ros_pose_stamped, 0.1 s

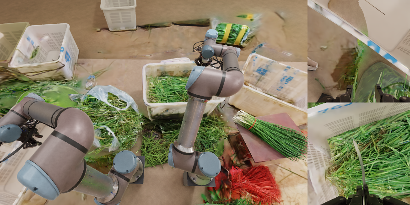R 759 -286 502, 0 0 -100, 19 98 0, 5. L 109 721 569, 6 -17 -98, 94 35 0, 40. Camera -174 49 1438, 54 3 -84, 3 -100 -1
right_pose: {position: {x: 0.7593, y: -0.2857, z: 0.5017}, orientation: {x: -0.098, y: -0.995, z: -0.001, w: 0.000}}
right_gripper: {position: 0.0046}
left_pose: {position: {x: 0.1093, y: 0.7209, z: 0.5688}, orientation: {x: 0.570, y: 0.817, z: -0.052, w: 0.073}}
left_gripper: {position: 0.0396}

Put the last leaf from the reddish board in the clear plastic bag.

right_pose: {position: {x: 0.7573, y: -0.1641, z: 0.5281}, orientation: {x: 0.026, y: -1.000, z: 0.002, w: 0.000}}
right_gripper: {position: 0.0002}
left_gripper: {position: 0.0402}
